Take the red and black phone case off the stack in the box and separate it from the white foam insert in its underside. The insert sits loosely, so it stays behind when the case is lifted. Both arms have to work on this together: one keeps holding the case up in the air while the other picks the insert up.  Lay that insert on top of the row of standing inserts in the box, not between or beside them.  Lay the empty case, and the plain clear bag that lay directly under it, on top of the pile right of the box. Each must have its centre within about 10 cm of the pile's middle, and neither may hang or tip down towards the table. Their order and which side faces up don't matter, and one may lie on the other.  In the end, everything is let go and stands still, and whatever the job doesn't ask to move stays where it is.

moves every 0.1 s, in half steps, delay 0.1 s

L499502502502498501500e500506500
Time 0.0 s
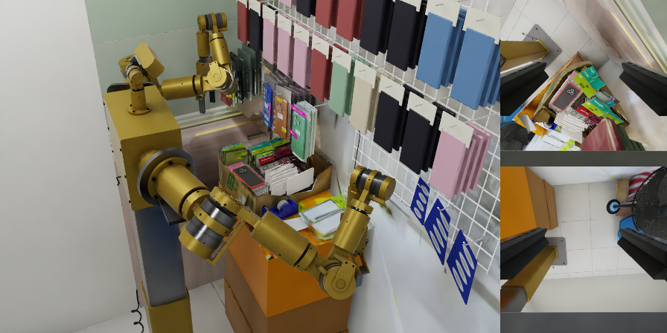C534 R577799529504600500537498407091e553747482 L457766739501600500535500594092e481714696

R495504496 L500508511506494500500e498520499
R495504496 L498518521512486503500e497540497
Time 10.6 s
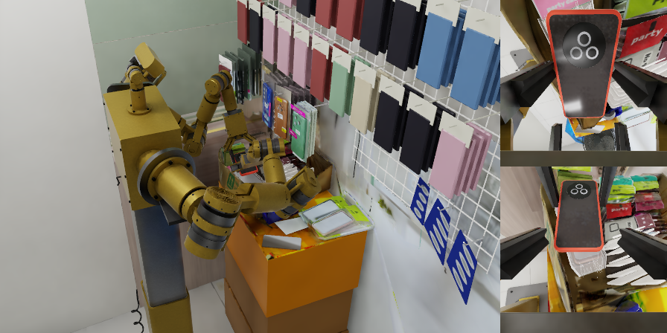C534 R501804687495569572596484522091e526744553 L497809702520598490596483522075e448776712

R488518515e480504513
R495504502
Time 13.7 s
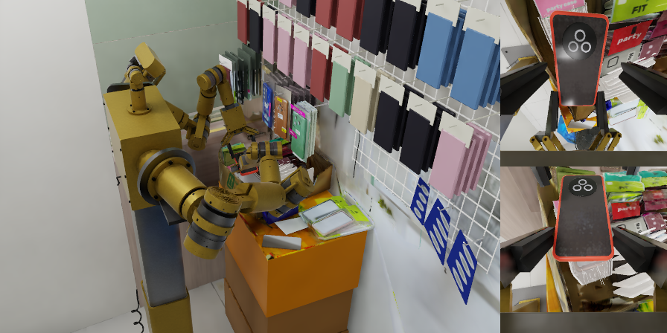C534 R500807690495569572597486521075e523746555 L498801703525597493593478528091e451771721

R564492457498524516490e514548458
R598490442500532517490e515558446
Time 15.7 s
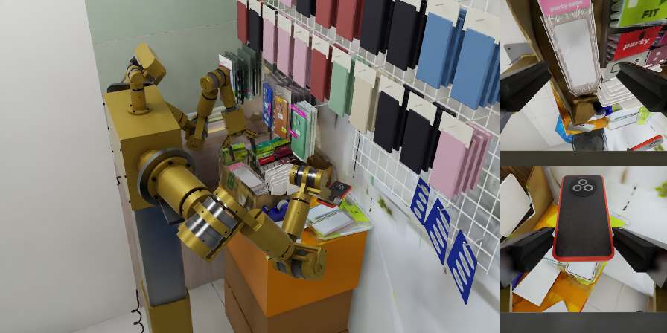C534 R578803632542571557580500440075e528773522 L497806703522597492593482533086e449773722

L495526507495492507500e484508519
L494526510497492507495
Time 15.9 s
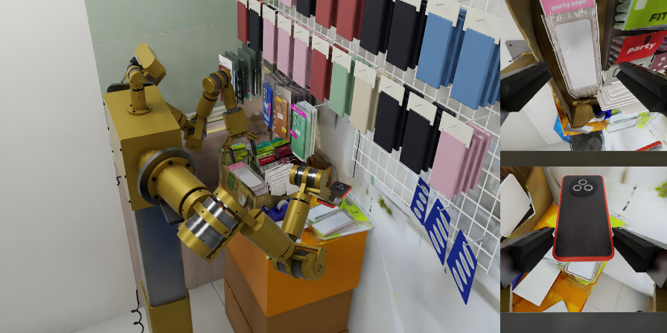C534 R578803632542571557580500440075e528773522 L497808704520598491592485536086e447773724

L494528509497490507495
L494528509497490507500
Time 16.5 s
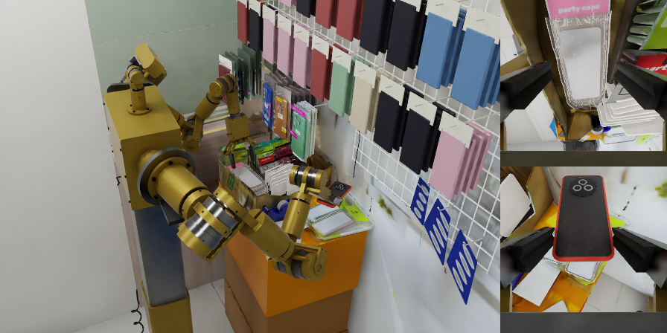C534 R578803632542571557580500440075e528773522 L496817706513598488589494545081e443776726

L496528505499494504500
L496530505497496503500
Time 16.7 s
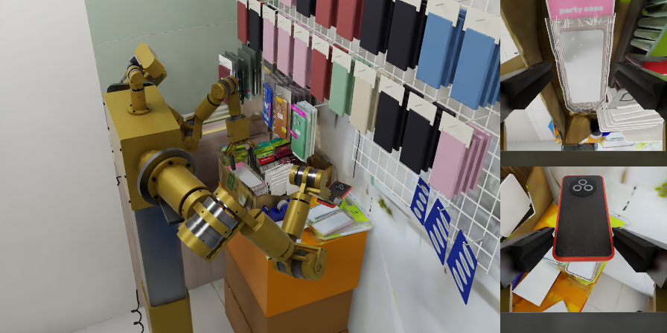C534 R578803632542571557580500440075e528773522 L495819706512598487588495547081e442777726

L496530505496496505500
L496528505498494506500
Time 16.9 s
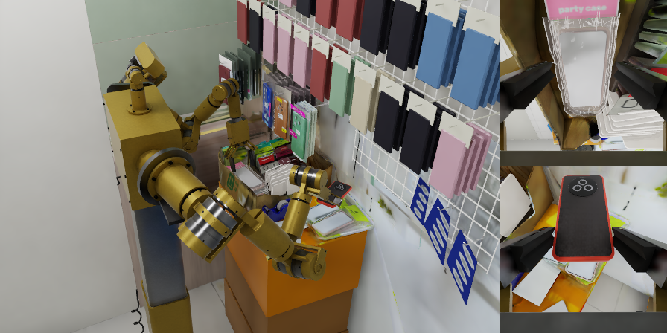C534 R578803632542571557580500440075e528773522 L495823707511598486587497549081e440778727

L496528505499494504500
L497518503
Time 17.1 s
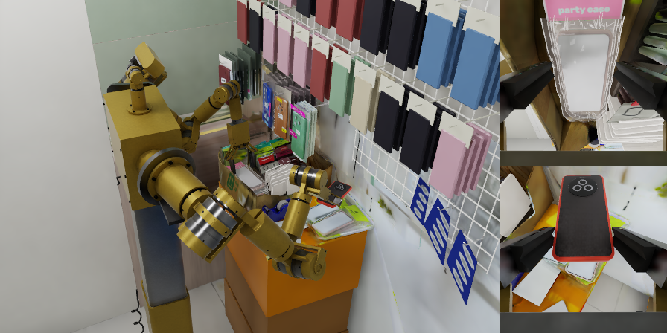C534 R578803632542571557580500440075e528773522 L495825707510598485586499551081e439779727

L495510502
L497508501
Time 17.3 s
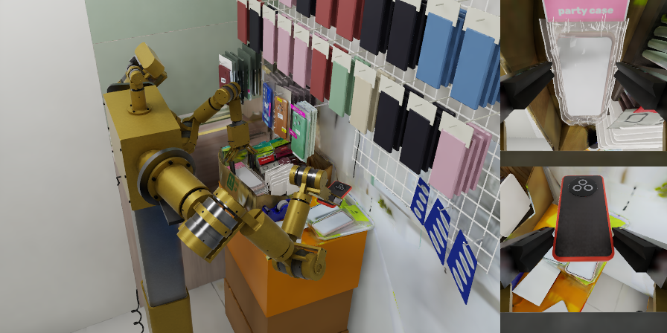C534 R578803632542571557580500440075e528773522 L495827707509598485586499551081e438779727

L500504500499500502476
L500502500499500502476e504502491
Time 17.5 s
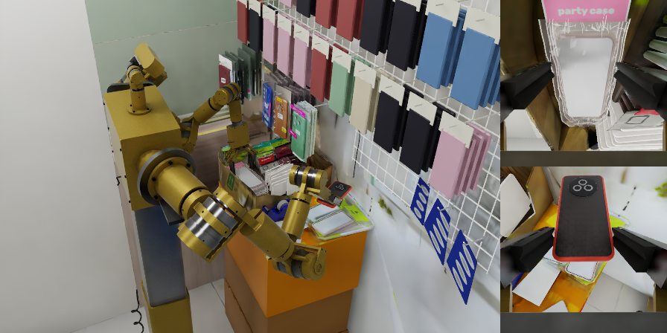C534 R578803632542571557580500440075e528773522 L494828708509598485586500552077e437780727

L500500500500500500485
hold
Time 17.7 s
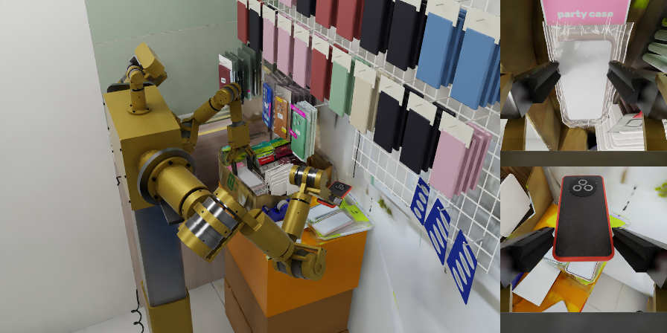C534 R578803632542571557580500440075e528773522 L495828708509599485586500552062e437780727

hold
hold
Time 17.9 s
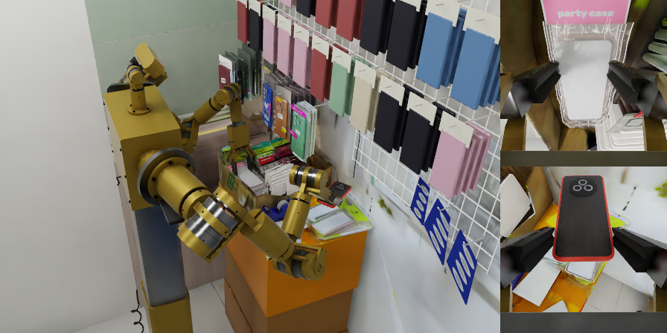C534 R578803632542571557580500440075e528773522 L495828708509599485586500552062e437780726

L506458500501498498506
L513416501500498496500
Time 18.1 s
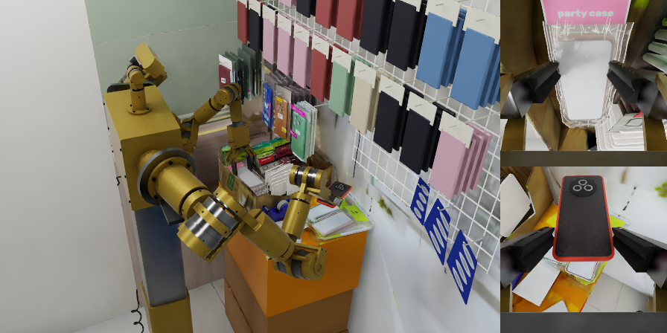C534 R578803632542571557580500440075e528773522 L494827708508599486585500552062e439779726

L541404499498494482500
L560408500500486472500
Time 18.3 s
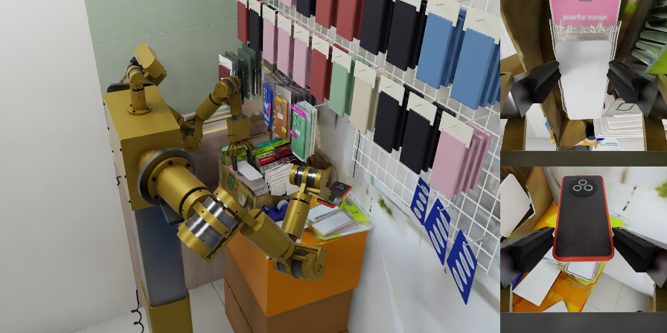C534 R578803632542571557580500440075e528773522 L495820709509599486585500553062e442777726

L536450497500492483500
L510486497e507500488
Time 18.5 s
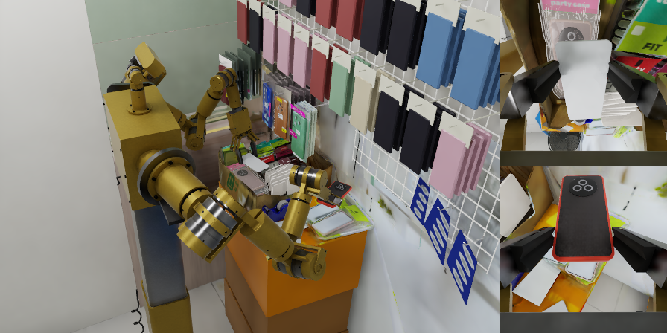C534 R578803632542571557580500440075e528773522 L502809708521597486582491557062e446774724

Le503502488
hold
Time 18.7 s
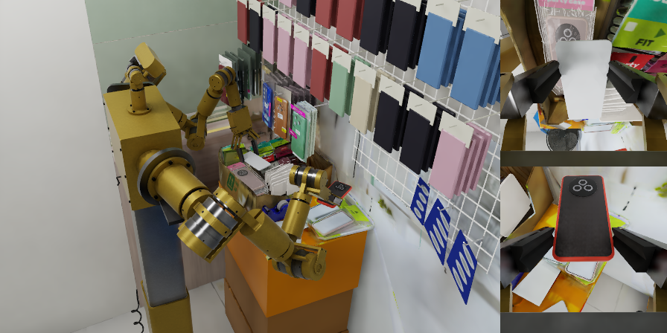C534 R578803632542571557580500440075e528773522 L502808708522597486581489557062e447774724

hold
hold
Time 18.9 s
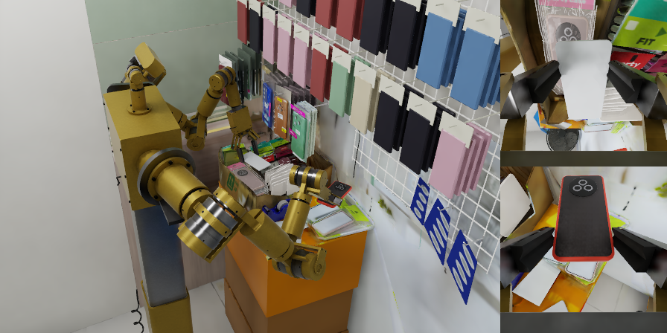C534 R578803632542571557580500440075e528773521 L502808708522597486581490557062e447774723

hold
R500510500 L510502496498498499500
R500522500 L523502492499496497500
R498528499 L525500491499496497500
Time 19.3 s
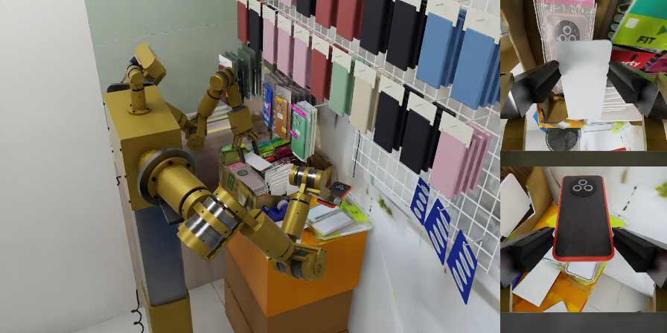C534 R578804632543570557580500440075e527773521 L504809708523596486581489558062e447774723

R499530497 L525500491
R499528497 L527500491498496499500e511498478
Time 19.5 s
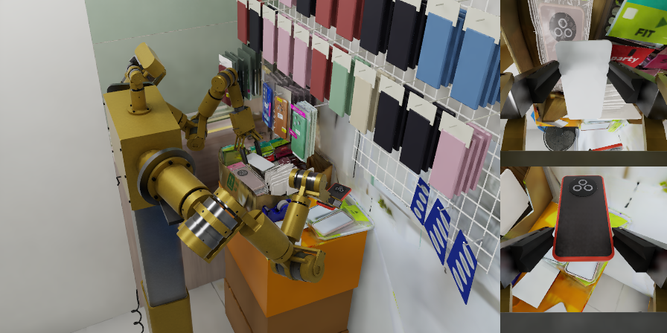C534 R578807632543570557580500440075e527774520 L506809707524596486580489559062e448774722

R499528497 L527500491497494497500e509500471
R500522500 L520500488
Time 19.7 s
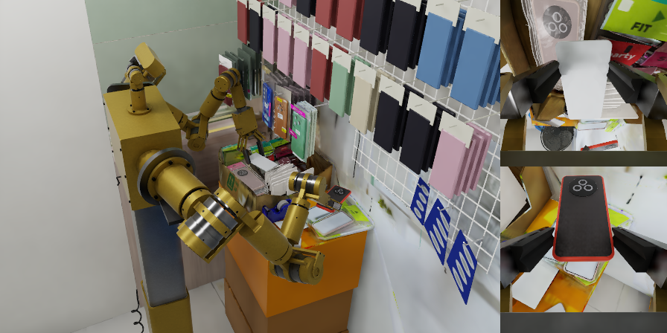C534 R578810632543570557580500440075e526775519 L509809706525596486578489561062e449773720

R498522499 L517502490498498499500
R498524499 L523502490498496499500
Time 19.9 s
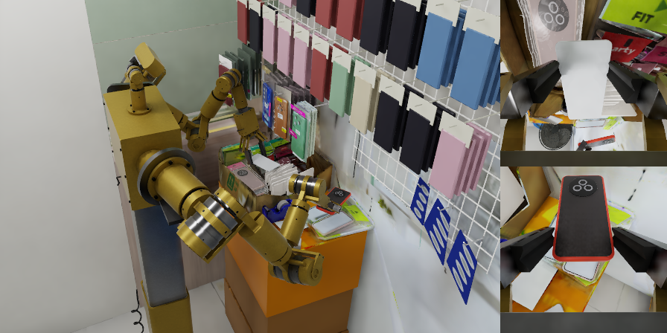C534 R578811632543570557580500440075e525776519 L511809705526596485578489562062e449773719

R499528497 L525500491497496497500
R501528498 L525500491
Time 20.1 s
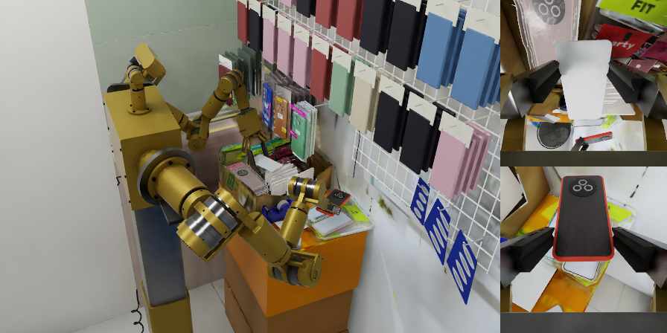C534 R578814632543570557580500440075e524777518 L514809704527595484577489563062e450773718

R498528499 L525502491498496499500e510498470
R498528499 L527500491499494497500e511498466
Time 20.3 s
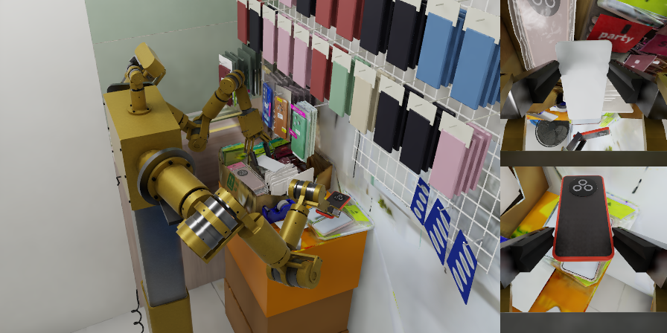C534 R578817632543570557580500440075e523778517 L517809703528595484576488564062e451773717

R498522499 L519500484
R499524497 L518504492498498499500
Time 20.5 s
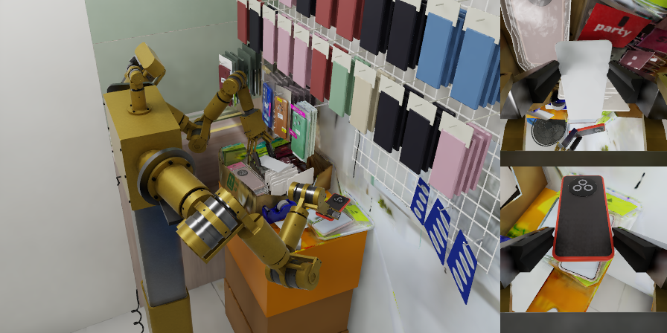C534 R578820632543570557580500440075e523778517 L520809702529594484574488566062e452772714

R500526500 L523508496
R498530499 L525510497498498499500
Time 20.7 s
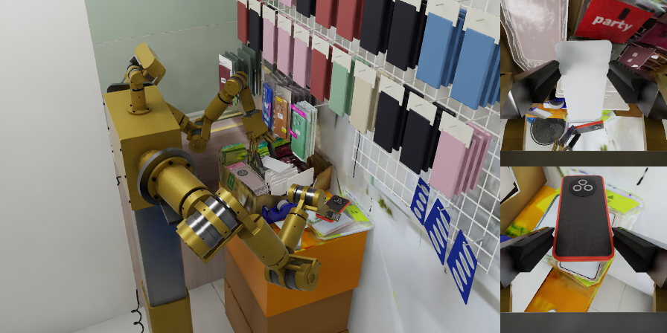C534 R578822632543570557580500440075e522779516 L522810702529594484574488566062e452772713

R498530499 L524512499497496497500e502502484
R498530499 L524512499e501502481
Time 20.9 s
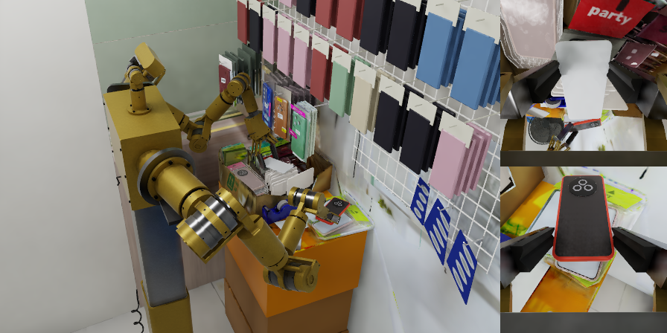C534 R578824632543570557580500440075e521780516 L524811701530594484573489567062e452772713

R498528499 L523510492
R499520497 L510508497
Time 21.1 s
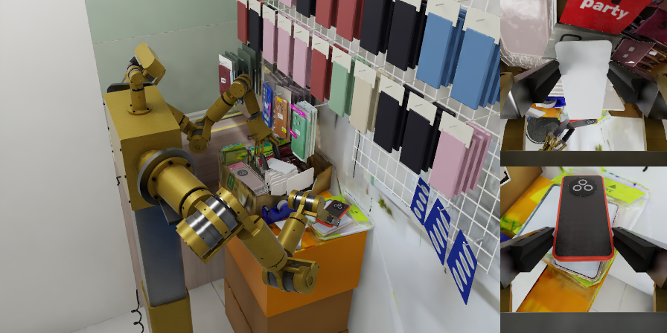C534 R578828632543570557580500440075e520780515 L528812701531594484572488568062e453772711

R499512497 L502508501
R498506499500500500517 L500506500500498500529
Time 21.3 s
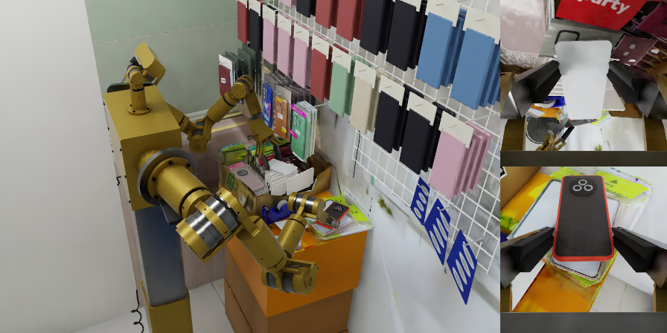C534 R578829632543571557580500440075e520781515 L528813701531594483572488568062e453772711

R498502499500500500517 L498502499500498500529
R500502500500500500514 L498500499500500500521
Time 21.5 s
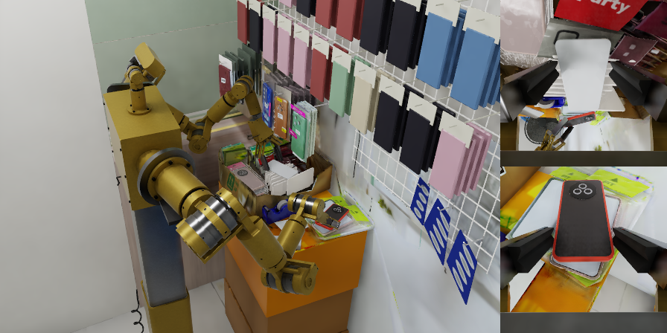C534 R578830632543571557580500440077e520781514 L529813701531593483572488568070e453772711

hold
hold
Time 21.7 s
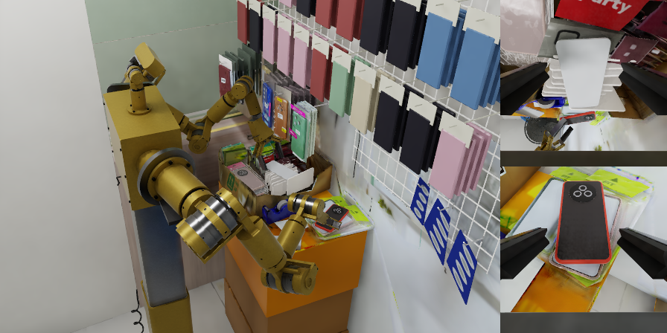C534 R578830632543570557580500440090e519781514 L529813701531593483572488568091e452772711

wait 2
R496472494 L486472492506504496500
R490444487 L469446486511510494500
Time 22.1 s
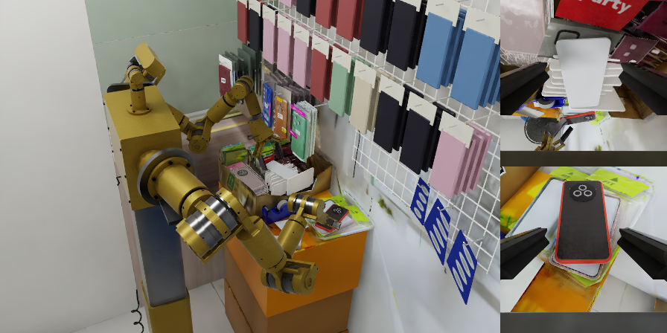C534 R577830631543571556580499440090e520781514 L528812701532594484572487568091e453772710

R492432488 L466440482515514489500
R494430489 L465444486519516486500
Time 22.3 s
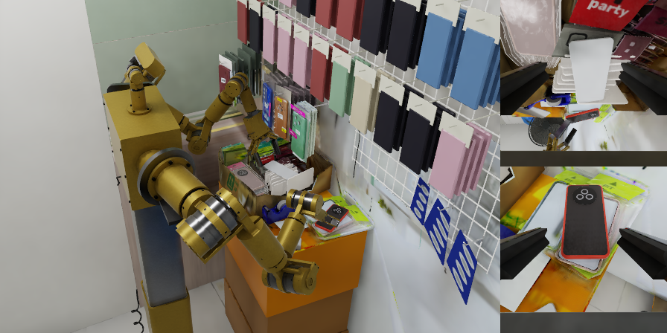C534 R576824630542571556580500440090e521780514 L524806700533593487575482564091e453772709

R498458495 L480468490512510492500
R502486501 L498492495
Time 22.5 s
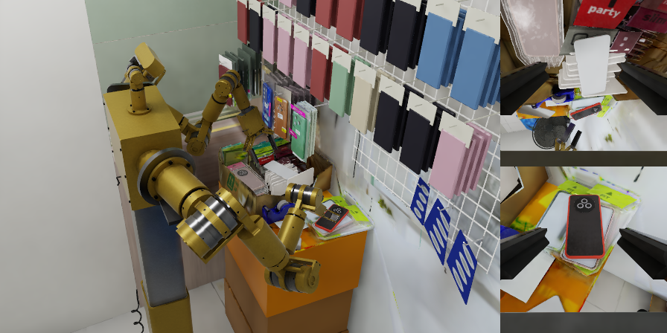C534 R575818629542571556580499440090e522779514 L521801698537592491577475559091e453772708

hold
hold
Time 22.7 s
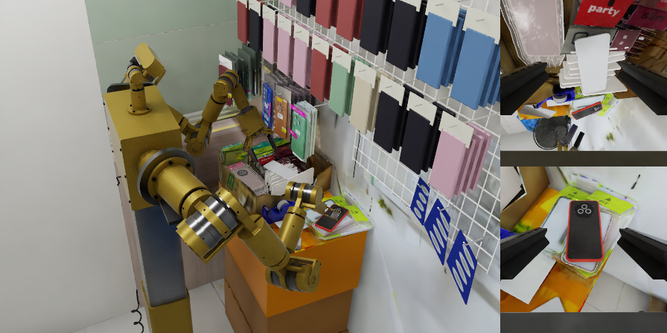C534 R575816629543570557580499440090e523779515 L520801698538592492577474558091e453772707

hold
L458538507504504517500e491508494
L375600523514512546500e475524486
L359602524517512550500e470528484
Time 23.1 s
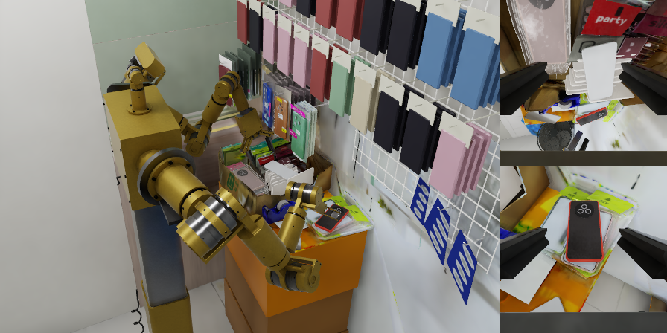C534 R575816629543570557580499440090e523779515 L513807700528596494581480555091e452773706

L431548507508504524500e482516491
L486510499
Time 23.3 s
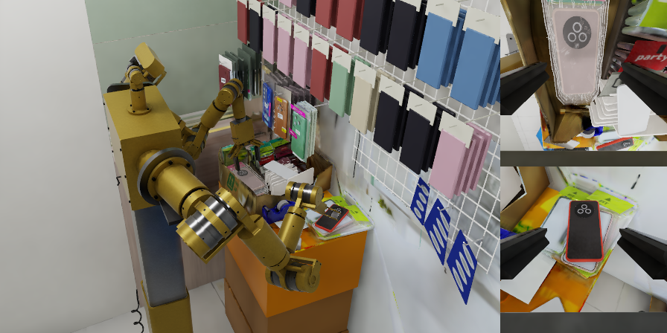C534 R575816629543570557580499440090e523779515 L500816702512599499585490552091e449775705

hold
hold
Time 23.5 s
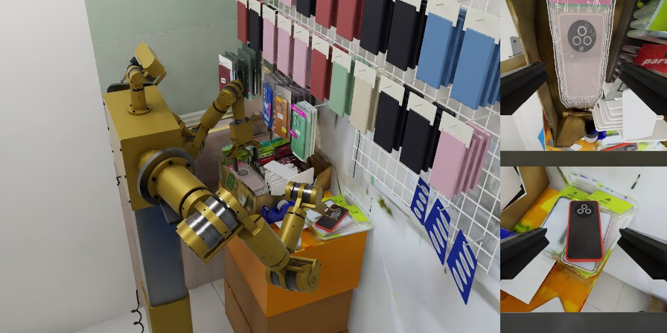C534 R575816629543570557580499440090e523779515 L499817702511599499585491552091e449776705

hold
L499512504497502501500
L495524507496502505500
L493528508495500507500
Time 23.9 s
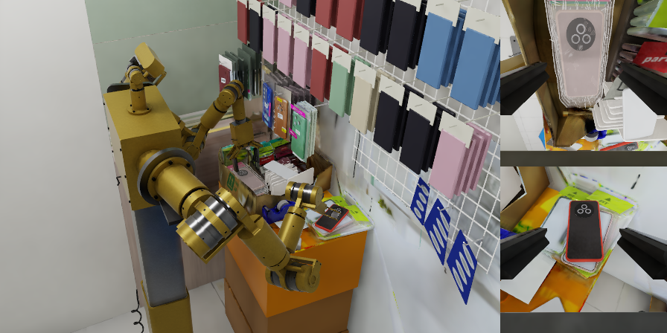C534 R575816629543570557580499440090e523779515 L500817702511599498586491551091e449776705

L494528509496500505500
L494528509496500505500e488506536
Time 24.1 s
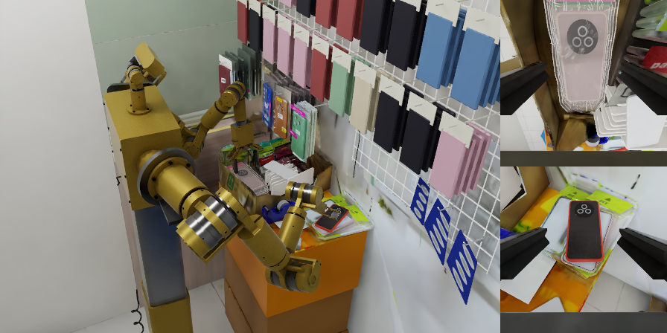C534 R575816629543570557580499440090e523779515 L499821703508600496586495551091e447777707

L493528506e485506537
L495528513501500503500
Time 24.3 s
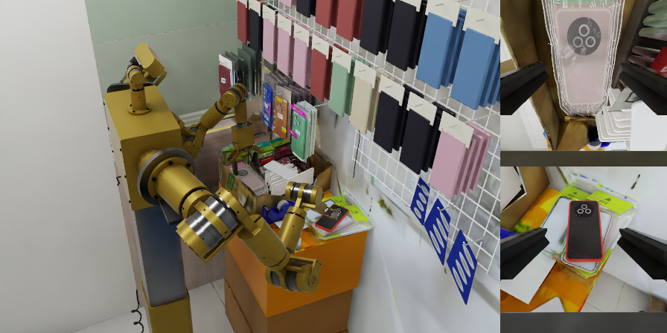C534 R575816629543570557580499440090e523779515 L499823702507600494586497551091e446777709

L494528509499500504500
L496528505
